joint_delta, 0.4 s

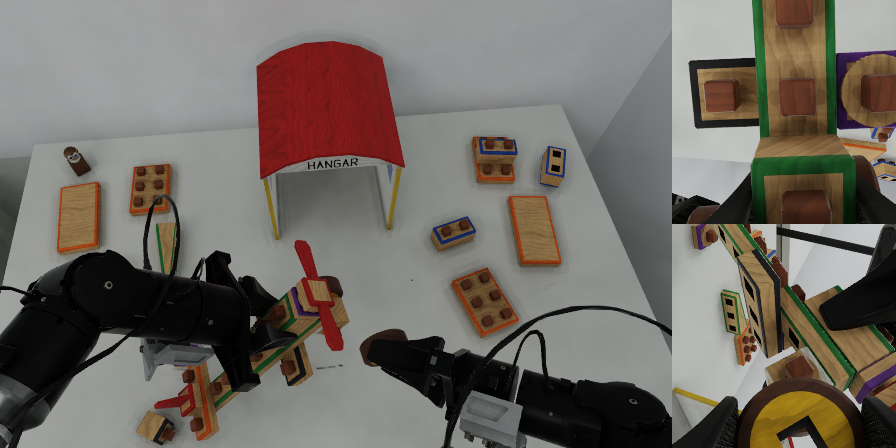R joints 38 55 -22 -64 -24 -45, 183 -37 227, 47 83 -29, -1 34 94, 51. L joints -23 76 -57 -38 59 -108, 233 75 224, 9 -63 -77, 98 19 -5, 31. Camera 31 36 772, 50 -6 -86, -11 -99 0

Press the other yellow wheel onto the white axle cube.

R592566488786505242460 L500500500500500501469
